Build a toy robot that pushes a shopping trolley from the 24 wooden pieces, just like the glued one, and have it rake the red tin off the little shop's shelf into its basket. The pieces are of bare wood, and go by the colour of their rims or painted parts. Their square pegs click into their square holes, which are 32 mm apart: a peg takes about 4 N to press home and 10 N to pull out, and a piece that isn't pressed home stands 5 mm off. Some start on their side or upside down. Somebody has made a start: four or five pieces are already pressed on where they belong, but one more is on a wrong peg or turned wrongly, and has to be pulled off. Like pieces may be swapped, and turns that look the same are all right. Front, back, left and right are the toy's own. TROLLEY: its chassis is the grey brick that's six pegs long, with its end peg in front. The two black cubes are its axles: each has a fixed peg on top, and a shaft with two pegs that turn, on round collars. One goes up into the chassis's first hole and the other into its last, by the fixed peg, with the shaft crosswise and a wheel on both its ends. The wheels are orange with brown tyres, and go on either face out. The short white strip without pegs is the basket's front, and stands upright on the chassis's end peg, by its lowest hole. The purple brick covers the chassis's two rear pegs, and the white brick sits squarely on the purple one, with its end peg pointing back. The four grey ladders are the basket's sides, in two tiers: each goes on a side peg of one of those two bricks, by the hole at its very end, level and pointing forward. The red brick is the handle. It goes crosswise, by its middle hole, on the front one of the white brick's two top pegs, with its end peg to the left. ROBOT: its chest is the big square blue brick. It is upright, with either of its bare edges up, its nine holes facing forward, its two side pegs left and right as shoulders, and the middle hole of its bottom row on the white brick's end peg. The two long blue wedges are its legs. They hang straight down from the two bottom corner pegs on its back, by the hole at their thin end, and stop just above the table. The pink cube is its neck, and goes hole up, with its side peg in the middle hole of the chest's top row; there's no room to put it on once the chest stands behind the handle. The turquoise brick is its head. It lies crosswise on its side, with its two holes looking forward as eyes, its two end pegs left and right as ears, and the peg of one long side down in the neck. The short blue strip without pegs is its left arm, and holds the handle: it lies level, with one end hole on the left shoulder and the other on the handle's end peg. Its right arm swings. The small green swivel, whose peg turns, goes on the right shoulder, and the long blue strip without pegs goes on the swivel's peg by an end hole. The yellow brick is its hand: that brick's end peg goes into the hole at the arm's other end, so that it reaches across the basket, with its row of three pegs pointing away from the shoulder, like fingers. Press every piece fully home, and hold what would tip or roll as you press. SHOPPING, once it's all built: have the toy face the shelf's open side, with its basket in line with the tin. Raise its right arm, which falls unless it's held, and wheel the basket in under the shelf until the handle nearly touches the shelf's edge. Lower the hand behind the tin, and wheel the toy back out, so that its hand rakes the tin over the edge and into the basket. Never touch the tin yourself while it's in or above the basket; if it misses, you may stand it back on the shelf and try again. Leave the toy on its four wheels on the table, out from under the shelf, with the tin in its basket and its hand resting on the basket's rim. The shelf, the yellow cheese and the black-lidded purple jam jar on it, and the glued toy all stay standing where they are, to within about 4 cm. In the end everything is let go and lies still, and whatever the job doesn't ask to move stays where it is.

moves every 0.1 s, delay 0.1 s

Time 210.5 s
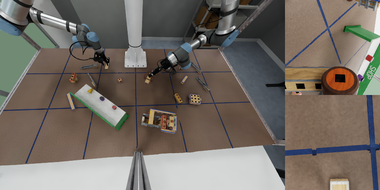C565 R407692429500600500400500501044 L520641355424556466481431430031

R501511496
R501510497
R502509498
R502508498
R502507498
